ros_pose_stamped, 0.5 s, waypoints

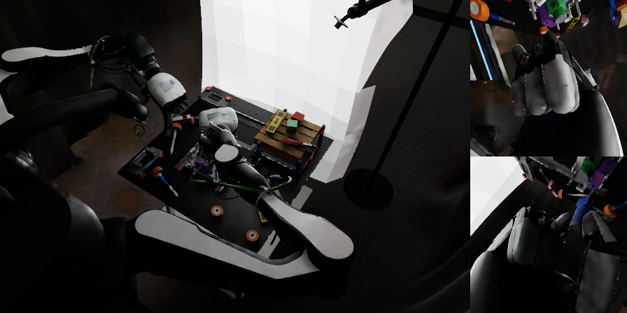R 349 -30 167, -11 59 -80, -84 -49 -24, 17, tips 37 92 68, 37 50 73, 23 74 6, 39 72 -7, 54 70 -19. L 363 173 133, -77 4 -64, 0 -100 -7, 75, tips 32 -124 77, 34 -24 81, 19 -74 13, 34 -73 -1, 49 -73 -14. Camera -164 -429 899, 55 34 -77, 53 -85 0
right_pose: {position: {x: 0.3486, y: -0.0300, z: 0.1668}, orientation: {x: -0.841, y: 0.439, z: 0.197, w: 0.248}}
right_gripper: {position: 0.0166}
right_thumb: {thumb_x: 0.0369, thumb_y: 0.0918, thumb_z: 0.0684}
right_index: {index_x: 0.0374, index_y: 0.0499, index_z: 0.0731}
right_middle: {middle_x: 0.0231, middle_y: 0.0743, middle_z: 0.0058}
right_ring: {ring_x: 0.0387, ring_y: 0.0724, ring_z: -0.0068}
right_little: {little_x: 0.0542, little_y: 0.0705, little_z: -0.0194}
left_pose: {position: {x: 0.3632, y: 0.1728, z: 0.1332}, orientation: {x: -0.906, y: -0.012, z: 0.422, w: 0.031}}
left_gripper: {position: 0.0749}
left_thumb: {thumb_x: 0.0318, thumb_y: -0.1235, thumb_z: 0.0767}
left_index: {index_x: 0.0340, index_y: -0.0240, index_z: 0.0810}
left_middle: {middle_x: 0.0193, middle_y: -0.0736, middle_z: 0.0134}
left_ring: {ring_x: 0.0340, ring_y: -0.0732, ring_z: -0.0006}
left_little: {little_x: 0.0485, little_y: -0.0729, little_z: -0.0143}

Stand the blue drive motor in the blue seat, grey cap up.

right_pose: {position: {x: 0.3834, y: -0.0276, z: 0.1368}, orientation: {x: -0.739, y: 0.594, z: 0.196, w: 0.249}}
right_gripper: {position: 0.0000}
right_thumb: {thumb_x: 0.0369, thumb_y: 0.0923, thumb_z: 0.0685}
right_index: {index_x: 0.0374, index_y: 0.0494, index_z: 0.0733}
left_pose: {position: {x: 0.3638, y: 0.1729, z: 0.1332}, orientation: {x: -0.904, y: -0.011, z: 0.426, w: 0.033}}
left_gripper: {position: 0.0804}
left_thumb: {thumb_x: 0.0319, thumb_y: -0.1231, thumb_z: 0.0767}
left_index: {index_x: 0.0341, index_y: -0.0245, index_z: 0.0810}
left_little: {little_x: 0.0485, little_y: -0.0729, little_z: -0.0144}
